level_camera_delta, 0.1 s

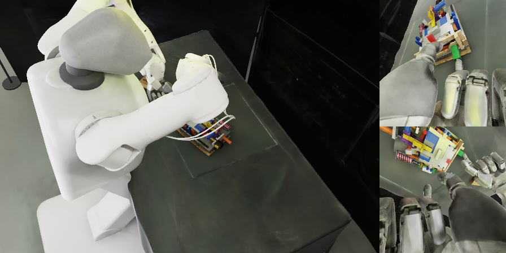R 73 1012 917, -3 99 -11, -86 -8 -50, 24, tips -48 -79 197, -45 -110 197, -27 -77 97, -8 -80 92, 11 -86 81. L -43 1141 956, 57 33 -76, -43 90 6, 44, tips -52 67 197, -52 122 197, -27 78 98, -5 79 94, 13 85 84. Camera 1223, 1 80 61, 100 -1 0

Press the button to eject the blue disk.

R500500500500500500503t500499500i500500500r500500500 L501500499500500500499
